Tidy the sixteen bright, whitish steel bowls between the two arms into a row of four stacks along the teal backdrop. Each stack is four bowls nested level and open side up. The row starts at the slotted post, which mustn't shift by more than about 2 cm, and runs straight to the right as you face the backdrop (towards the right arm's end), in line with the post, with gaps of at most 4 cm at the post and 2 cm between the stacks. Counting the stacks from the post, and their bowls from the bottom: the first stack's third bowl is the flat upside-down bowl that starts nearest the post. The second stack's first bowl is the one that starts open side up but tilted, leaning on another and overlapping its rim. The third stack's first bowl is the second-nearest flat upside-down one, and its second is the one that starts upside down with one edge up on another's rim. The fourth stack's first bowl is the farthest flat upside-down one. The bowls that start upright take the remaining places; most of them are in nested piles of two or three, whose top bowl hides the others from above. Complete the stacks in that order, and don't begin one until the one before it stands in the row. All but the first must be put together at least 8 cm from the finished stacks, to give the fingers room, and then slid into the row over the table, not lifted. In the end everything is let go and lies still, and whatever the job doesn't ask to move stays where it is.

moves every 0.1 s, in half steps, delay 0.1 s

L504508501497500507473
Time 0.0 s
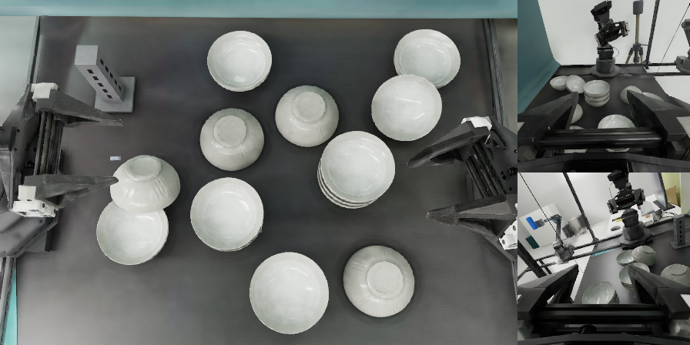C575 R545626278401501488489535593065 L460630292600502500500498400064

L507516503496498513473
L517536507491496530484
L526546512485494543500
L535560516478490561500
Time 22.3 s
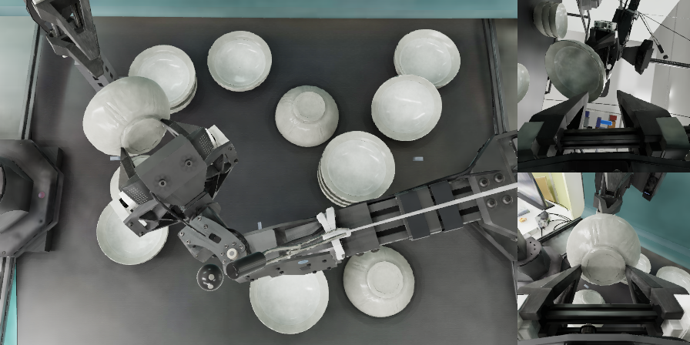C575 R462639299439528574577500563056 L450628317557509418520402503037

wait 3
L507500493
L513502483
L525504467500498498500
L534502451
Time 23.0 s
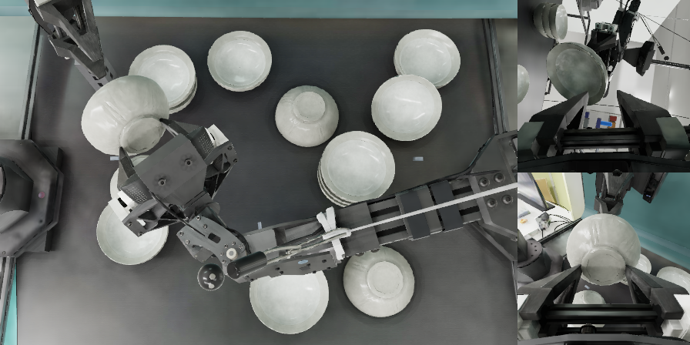C575 R462638299439528574577501563056 L452628316558509419520402503037

L531502454
L524502463
L513502482
L507500491
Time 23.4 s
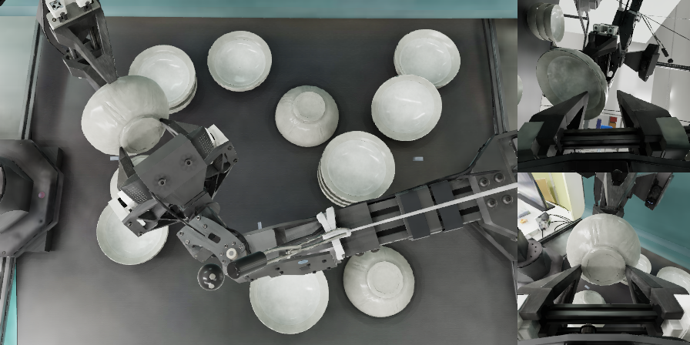C575 R462638299439528574577501563056 L456629309558509419519402503037

L503498495
L501498496
L501498496
L501498496
L502500498500500500462
L500500498500500500462
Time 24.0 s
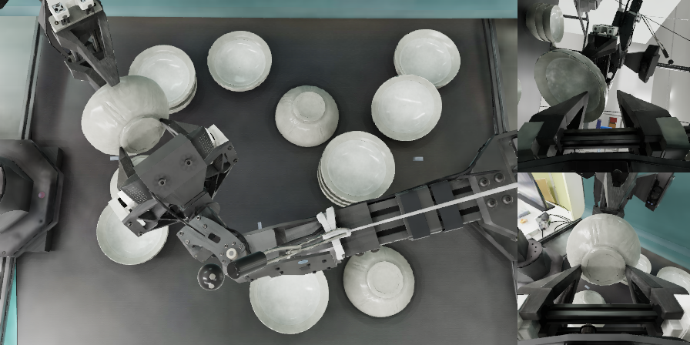C575 R462638299439528574577501563056 L457629309558509419519402503037

L500500498500500500476
L498502498500500502490
R500498502500500500514 L500502500500500502490
R500502502500500500509 L500502500500500502490
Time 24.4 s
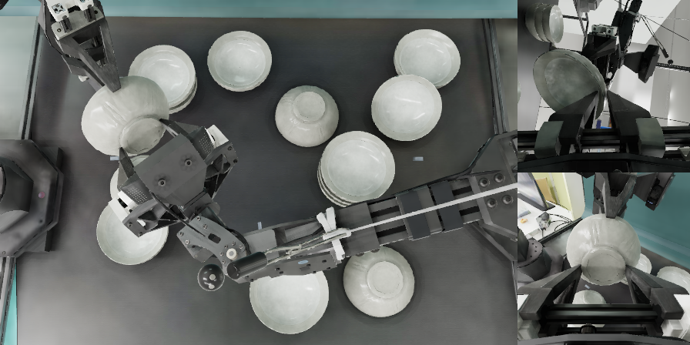C575 R462638299439528574577501563056 L457628309558509419519402503010

R509498492500500500508 L492500512504500501490
R515494483 L486496523509502503491
R544504484488502490500 L484496535532504511491
R569514488477504482500 L483500544552506519491
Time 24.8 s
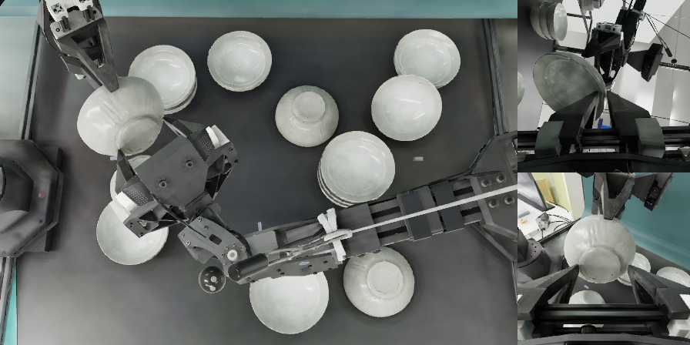C575 R463638299440529574578500563064 L456629310556514418522403499010

R581540524458508471500 L491502544573506526491
R584570561447510463500 L497504543586506530491
R580586596437514464500 L505504538593506531491
R577592615434520469500 L510502533595508530491
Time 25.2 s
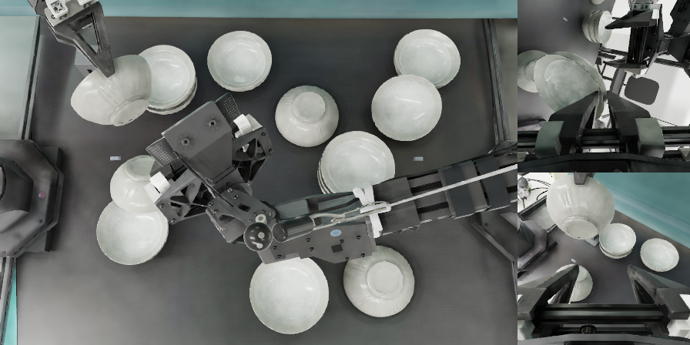C575 R475644304450555567580501560064 L454632316547555431538417460010

R576590611431522479500 L512506534596508528491
R574592601429522486500 L515512538598508526491
R571590595428524496474 L515532542598512526491
R572590597429528500474 L518548544596516526491
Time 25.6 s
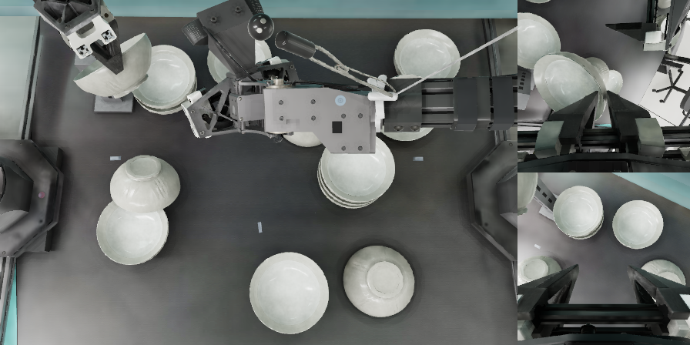C575 R487657322466581548587508548064 L454635320531588464546453425010

R569586596433532510484 L516582544591524533491
R569588594434536516500 L515614542586532538491
R559584585442536518500 L513626538568534541491
R551582572450534517500 L512626534556534541491
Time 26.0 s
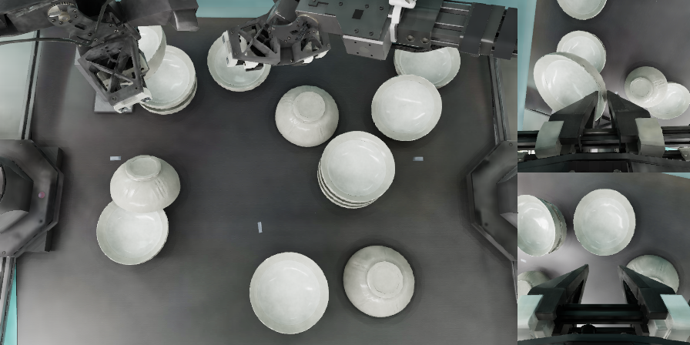C575 R500670344467593516593529522038 L457651326507598517535513407009

R534566543464524512500 L507592529538524530491
R522552523473518509500 L506564521524518520491
R509536503485510505500 L505528515514510510491
R503528491490504502500 L504512513507504505491
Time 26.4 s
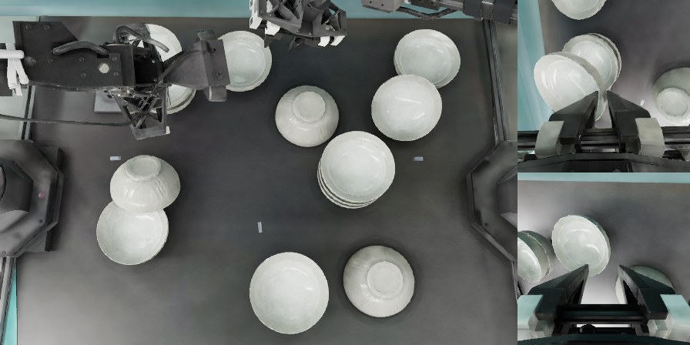C575 R506677354461592505592539503038 L457667329494593535517536408009

R500524488494502499500 L506502509
R502524489494500499500 L504500510
R503522491494502499500 L504498510
R504524489494500499500 L504498510
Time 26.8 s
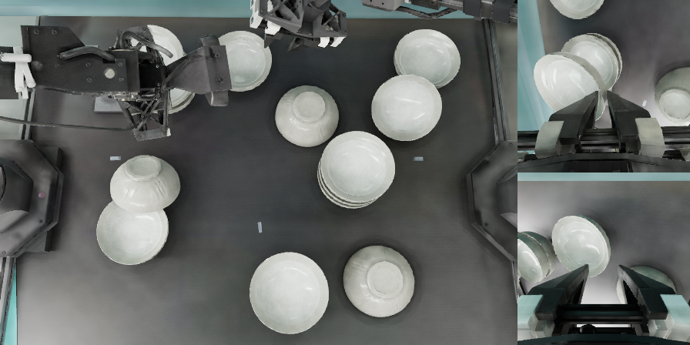C575 R506678354460592504592540502038 L457668330493593536516537408009

R503518491 L505500507
R501508496 L505498505
L503498504
L505496503
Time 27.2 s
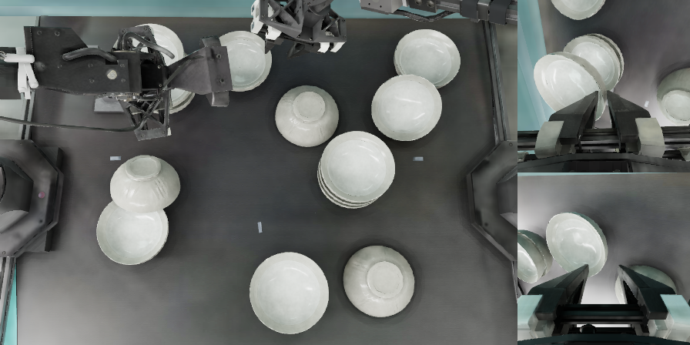C575 R506680353461592502592539501038 L457668330493592537515538409009

L502496502
L502496502
L502498502
hold
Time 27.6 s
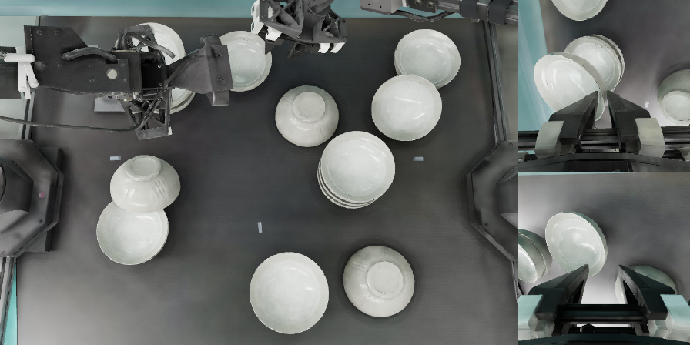C575 R506681353461592502592539501038 L457668331493592538515538409009

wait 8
R496508501 L502510502
R492516501 L506524501
R482538503 L506548501502500502491
R476552500 L502566500
R474542501 L493564497
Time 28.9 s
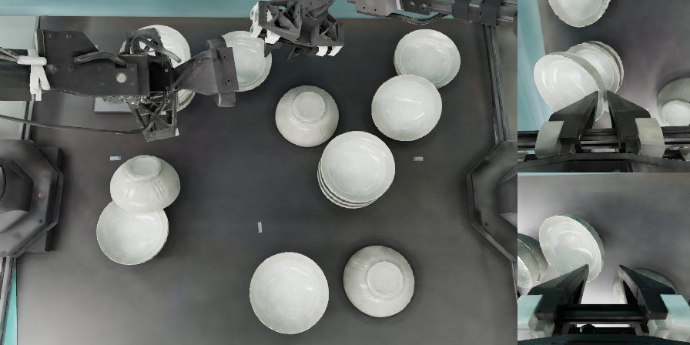C575 R506686353461592501592539500038 L460672331494592539517539409009

R474526501 L493550495
R477508496 L491530495
R481500495 L491516495
R483494495 L491510495
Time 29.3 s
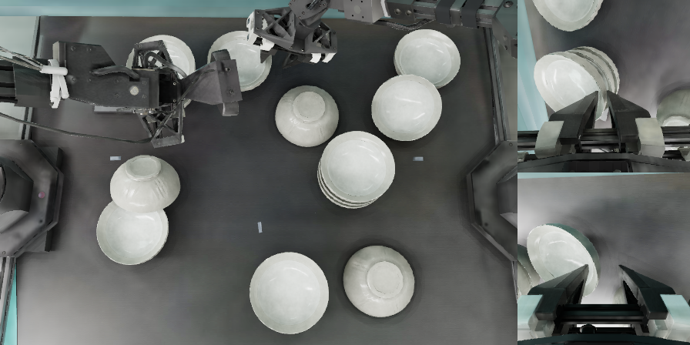C575 R504691354462592501592538499038 L460679332494592539516539410009

R485492495 L491508493
R487492494 L491508493
R489494496 L491506493
R493496497500500502462 L493504495499500504518
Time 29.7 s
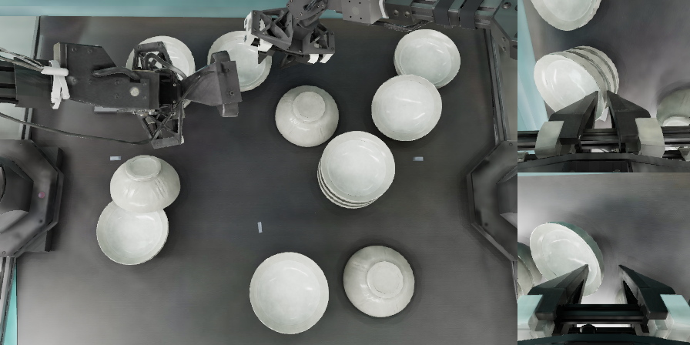C575 R503691354461592501592539500038 L460679331493592539516539410009

R496498501500500500462 L495502497498500502518
R498486500500500500476 L499490492498500500514
R500474500500500500491 L500476490
R500432498500502502491 L506448466499494492500
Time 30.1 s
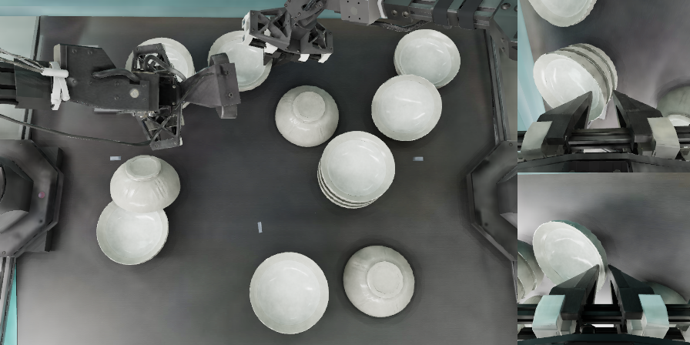C575 R502690354461592501592539500009 L459680331492592538516539409026

R496394501503502506491 L515422449499486484500
R483350497511502514491 L527410412494466465500
R475328494514502520491 L533410389489448449500
R439346478509506515491 L533418375482440444500
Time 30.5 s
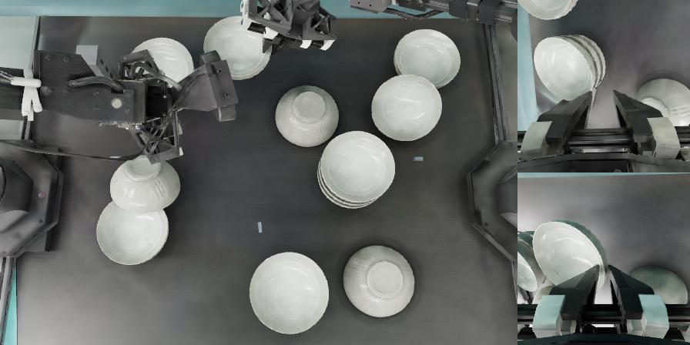C575 R502679353460592502592540500009 L460671322495593537528537411026

R408374463501508506491 L535426372476438443500
R384424449496512499491 L533430375469436449500
R377470444492514491491 L533430375465436451500
R394498453496516489491 L533428373460434458511
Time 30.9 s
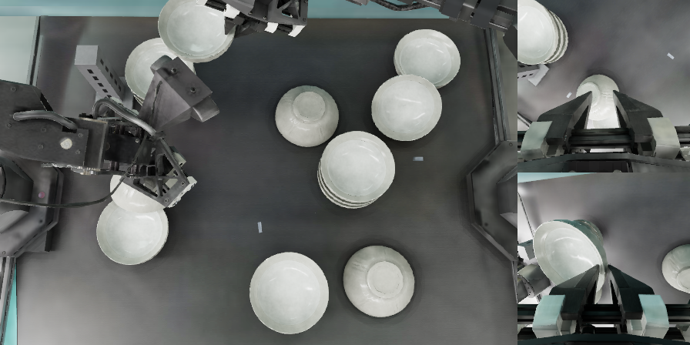C575 R485657347456590506589544494009 L466658296516596525574505433026

R413504464498516490491 L533430373455434463511
R442504482501514494491 L531430373452434472507
R464502494500510498491 L531430375449434476500
R487498504502506500491 L529436385454442482500
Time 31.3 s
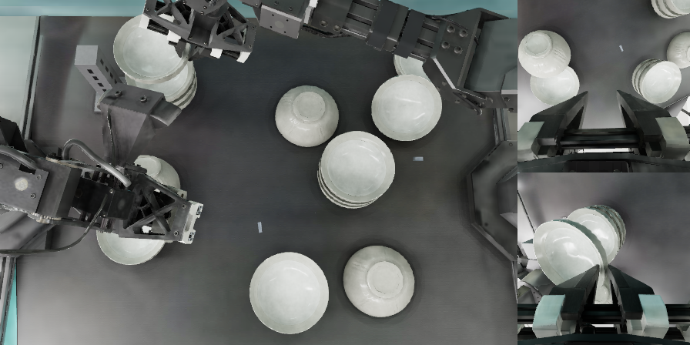C575 R470659340462592507591539486009 L472647274528595509593475475037

R495494507 L527446398457450487500
R501492504 L522460427468466493500
R503488504 L516472451479478496500
R503490504 L512482474489490498500
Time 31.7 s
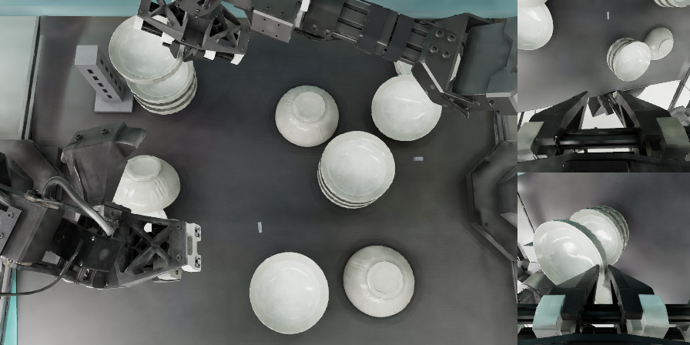C575 R468660340462592508591538485009 L475640258534594496594466510037

R503490504 L508490486
R501488504 L507492495
R501488504 L508492497
R500492502 L506494497
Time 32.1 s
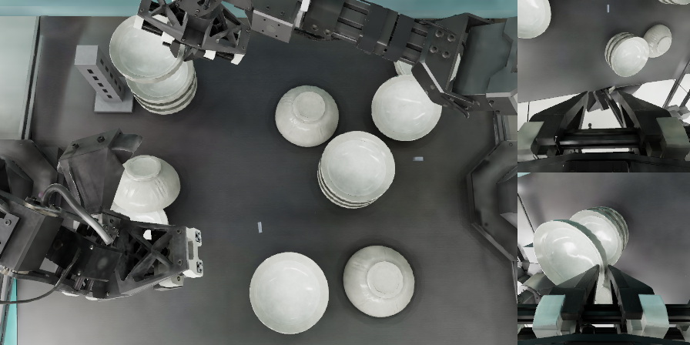C575 R468660340463592508591538484009 L476639256534594495593466513037

R500490500 L506494497
R500492500 L506494499
R500492500 L504496499
R500492498
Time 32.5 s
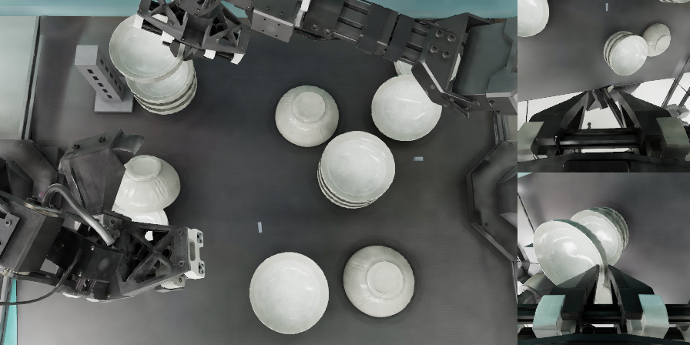C575 R468659340462592508591538484009 L476638255535594494593466514037

R500492500
R500492500
R500492500
R500496500
hold
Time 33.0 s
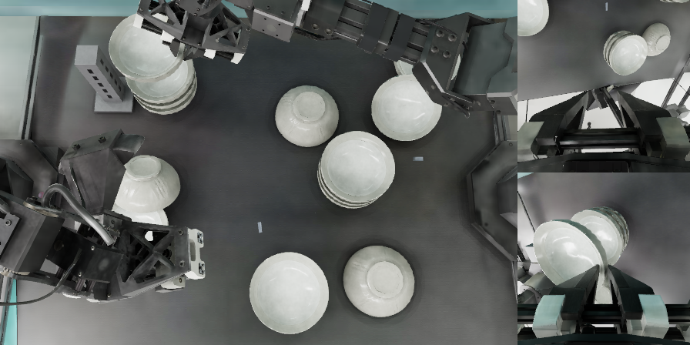C575 R468659340462592508591539484009 L477638255535594494593466514037

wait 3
R500512500
R500526498
R502556498502500498491
R504584497
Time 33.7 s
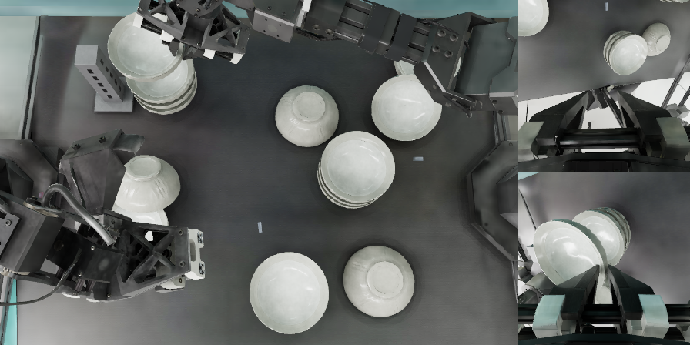C575 R468660341461592509590540484009 L477638255535594494593466513037

R504578497
R504564497
R503544493
R505534495
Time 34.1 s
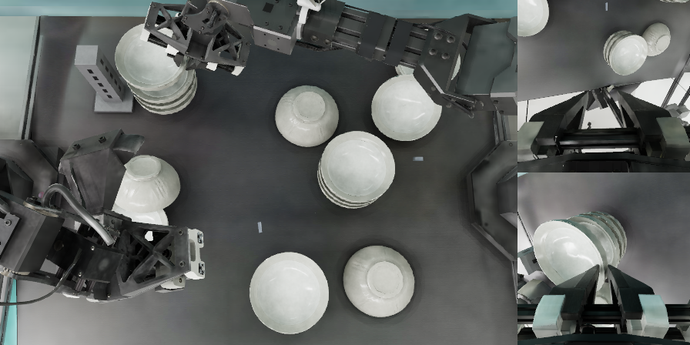C575 R468668341461591510590540484009 L477638255535594494593466513037

R505528495
R505526495499498494491
R505524495
R504522497
R506524497499500494518
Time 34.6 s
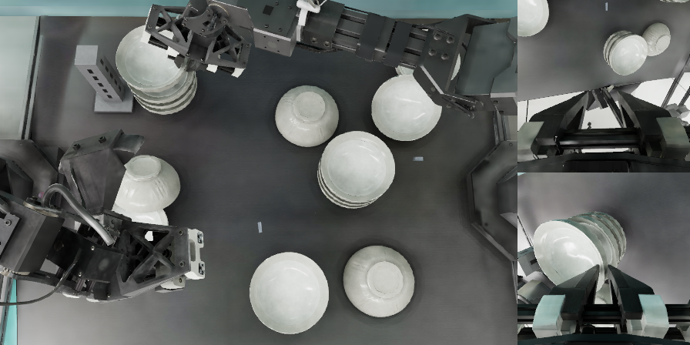C575 R468669341461591510590540484009 L477638255535594494593466513037

R504520497499500496518
R507506495499500496514
R513490496
R541466493503490491500
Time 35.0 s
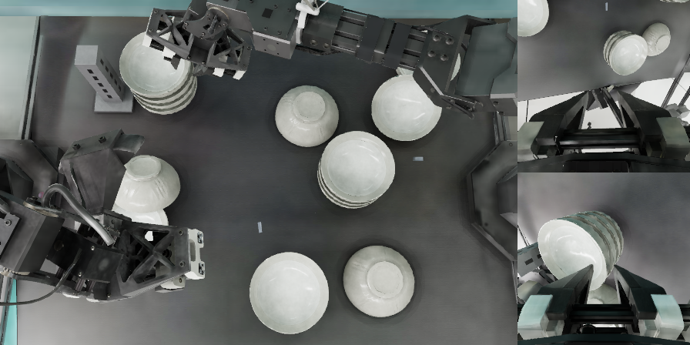C575 R469671340462592510591539484025 L477638255535594494593466513037

R566438495508480488500
R608440500519458479500
R641464504525442469500
R660490511526432463500
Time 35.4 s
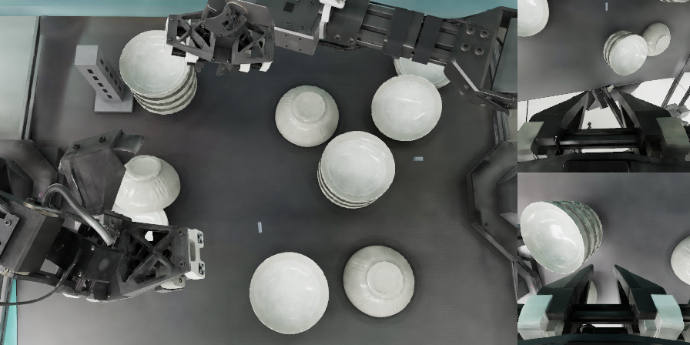C575 R481666337471595509596528506025 L477638255535594494593466513037

R665504514523430459500
R665510514519430458500
R664512512515428459500
R666516510511428458512
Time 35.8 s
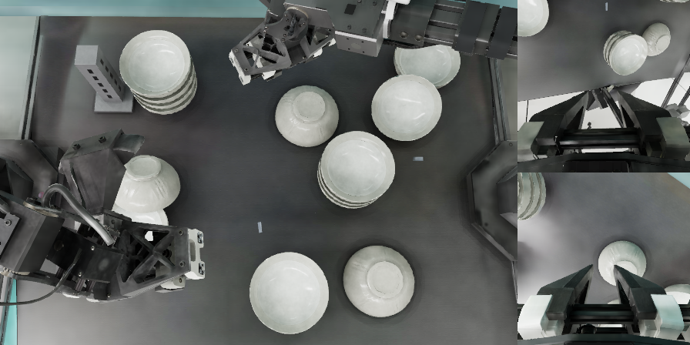C575 R509667337489598514585502553025 L477638255535594494593466513037

R666516510507428458512
R668518507503428459507
R668520507499430458500
R651518506495440462500
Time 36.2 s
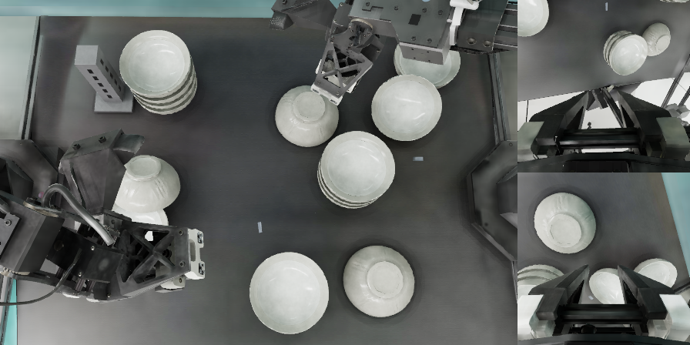C575 R534669337504598517552484584037 L477638255535594494593466513037

R637520505494450465500
R598516503494466475500
R569514502495480483500
R539512501496492489500
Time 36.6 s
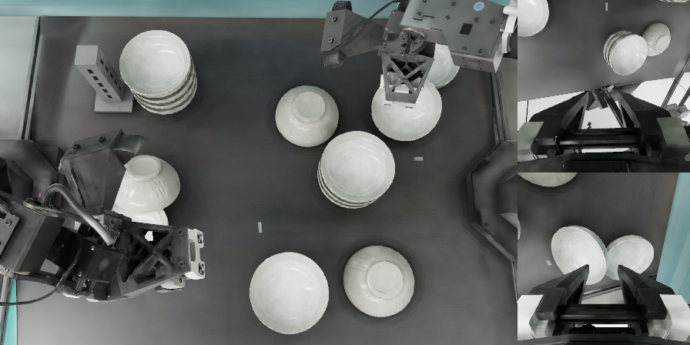C575 R558671338517597519514479597037 L477638255535594494593466513037

R521508502497500494500
R513508502497504496500
R511508502
R511508502
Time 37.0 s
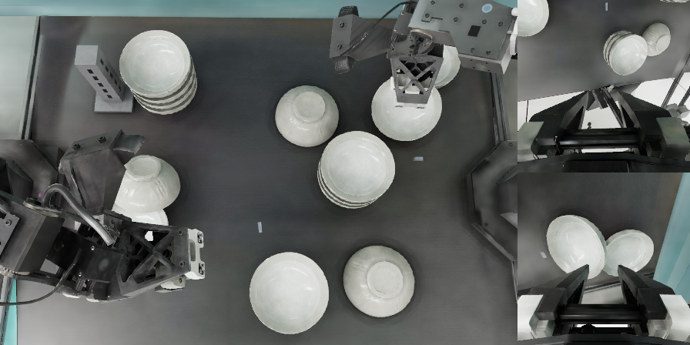C575 R561672338519596519510479597037 L477638255535594494593466513037

R509508503
R506506501
R504506501
R502506500
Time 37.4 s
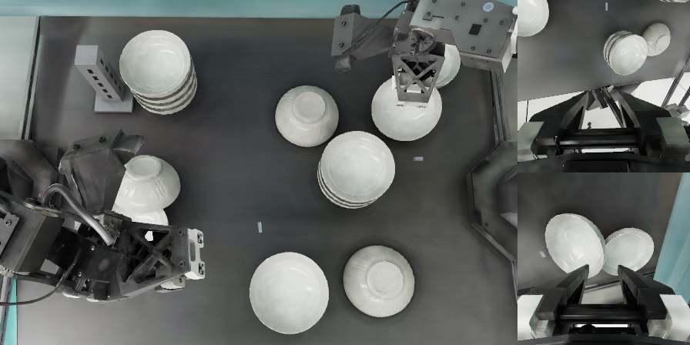C575 R562672338519596519511479597037 L477638255535594494593466513037

R502506500
hold
hold
hold
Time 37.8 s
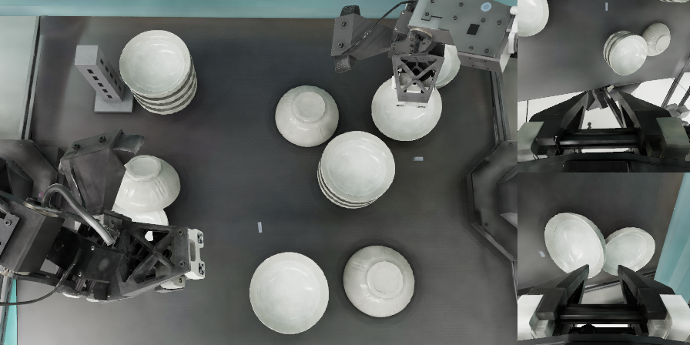C575 R562673338520596518511480597037 L477638255535594494593466513037

hold
R502510500
R501518504502500498500
R505536507
R510552510
R508546511
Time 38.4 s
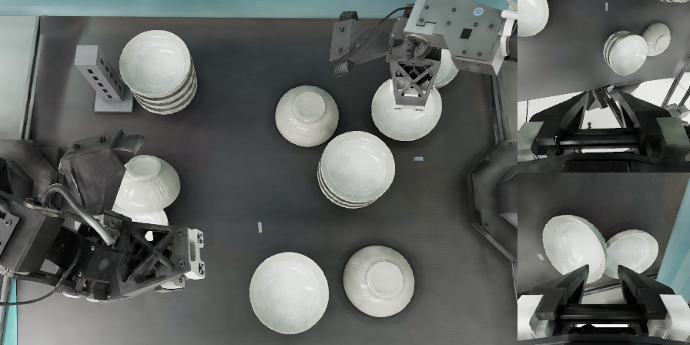C575 R563676338521596518511480597037 L477638255535594494593466513037

R508534511
R505518505
R503508504
hold
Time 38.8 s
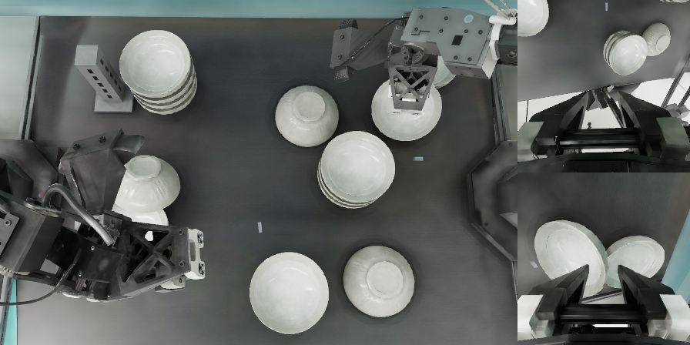C575 R564682339521596518511480597037 L477638255535594494593466513037

hold
hold
hold
R502500500500500500462
R500500500500500500462
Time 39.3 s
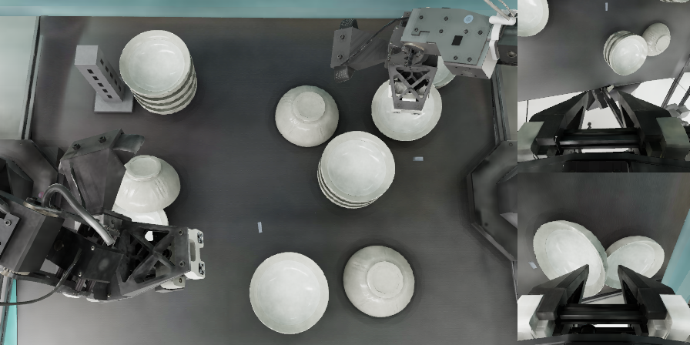C575 R564683340521596518511479597030 L477638255535594494593466513037

R500488500500500500477
R500474500500500500490
R498438498503500504490
R488402500504500511490
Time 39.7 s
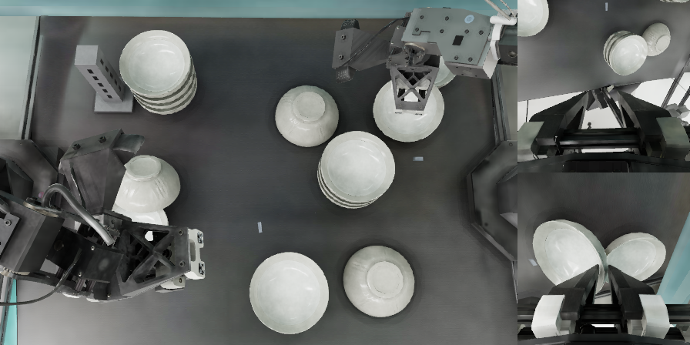C575 R565681339523596518511480597010 L477638255535594494593466513037

R470372493511500531491
R459354485516502546491
R423368465506504556491
R395392445494504560491
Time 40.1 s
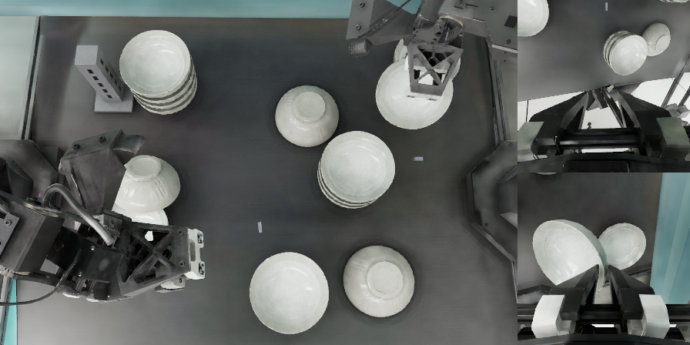C575 R561662338507597522518477596010 L477638255535594494593466513037

R368430430479506552491
R356456419469508546491
R351476416460510539491
R351484414456510536491
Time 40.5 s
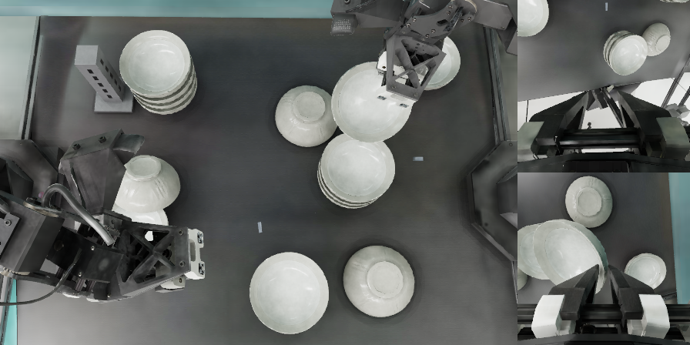C575 R541652326481598509529496596010 L477638255535594494593466513037

R353502416454512526490
R356516417453514520491
R380556427456512506491
R400584440461512495491
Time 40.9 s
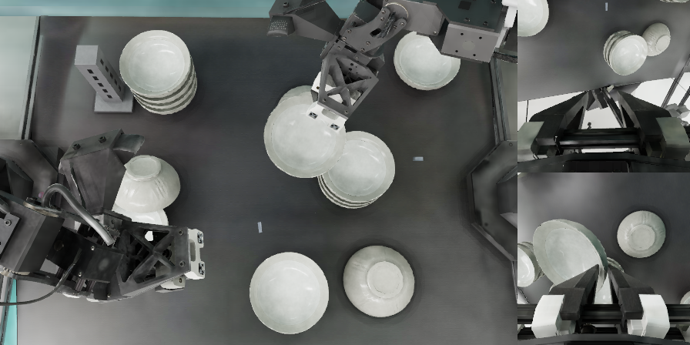C575 R519656313470594485537526589010 L477638255535594494593466513037

R429594455469508487491
R450590468477504486491
R466558480486502492491
R471534483491500497491
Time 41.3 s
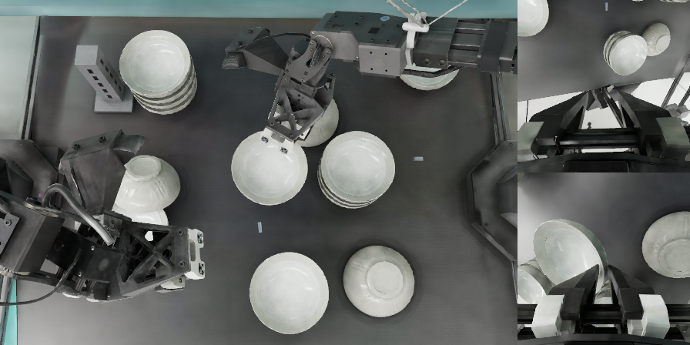C575 R509675307479593470546536581010 L477638255535594494593466513037

R476504488
R482490489
R482482491499498506491
R482480491499498506491
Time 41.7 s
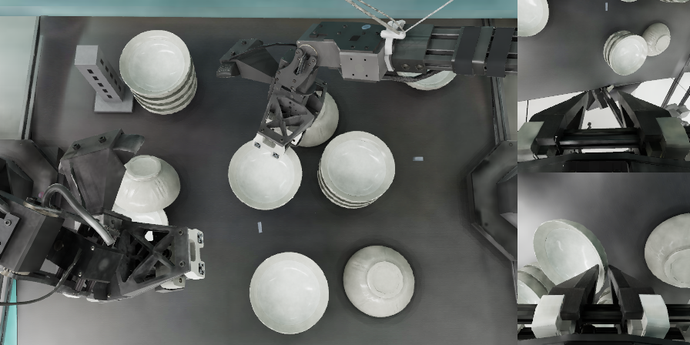C575 R508679307481593468548537580010 L477638255535594494593466513037

R484480491499498506491
R486482490499498506491
R488484492
R493488493
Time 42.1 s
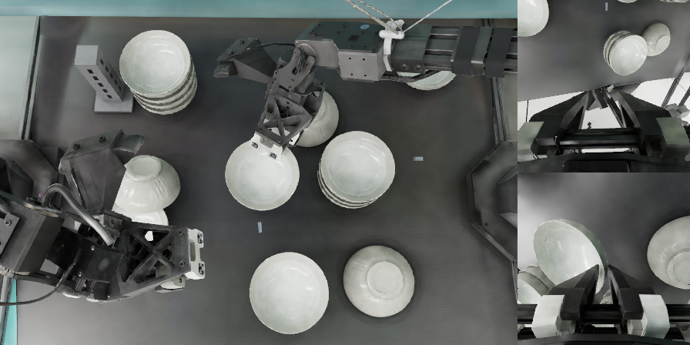C575 R507678306480592467547538579010 L477638255535594494593466513037

R494488499
R498492500
R498492500
R500494500
R500494500
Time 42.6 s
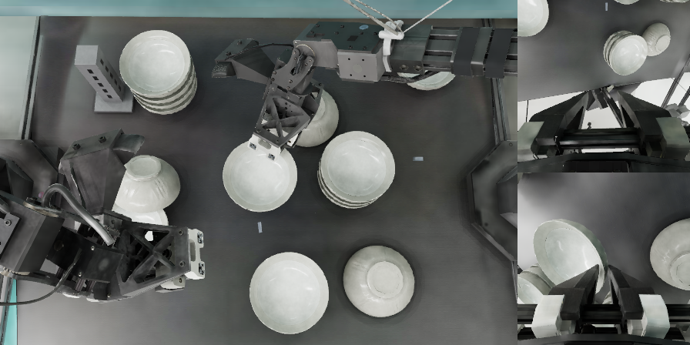C575 R506678306479592467547539579010 L477638255535594494593466513037

R500496500
hold
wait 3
R500514498498500502491
R500526498
